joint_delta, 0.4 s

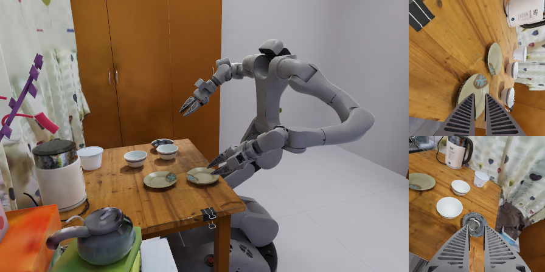R joints -143 -64 67 -166 112 -60 -54, 373 -265 219, 76 2 -65, 33 -87 36, 31. L joints 128 50 -32 -121 -145 45 35, 382 211 87, 51 -62 -60, 38 -47 80, 21. Camera 756 1163 614, -31 -88 -34, -94 34 0

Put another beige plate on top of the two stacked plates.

R500500500500500500500501 L328501666589543447466502
